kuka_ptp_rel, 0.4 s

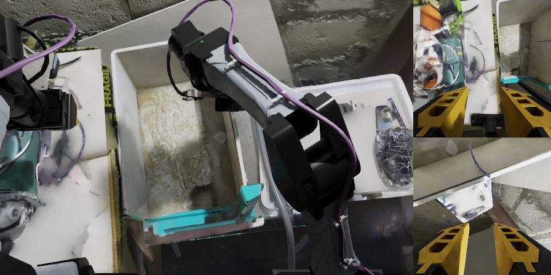R joints 33 124 99 -66 33 -50, 392 -87 73, 27 -47 -84, 94 -4 32, 35. L joints 9 83 77 -71 1 8, 287 272 184, 21 1 -98, 2 -100 0, 47. Camera -4 -6 852, 35 1 -94, 0 -100 -1

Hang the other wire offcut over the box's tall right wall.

R: PTP_REL {A1 -5.76, A2 -11.40, A3 -12.46, A4 6.40, A5 -4.70, A6 2.00}
R: GRIP(35.9)
L: PTP_REL {A1 -1.21, A2 7.17, A3 -4.53, A4 6.08, A5 -1.33, A6 -1.82}
L: GRIP(36.8)
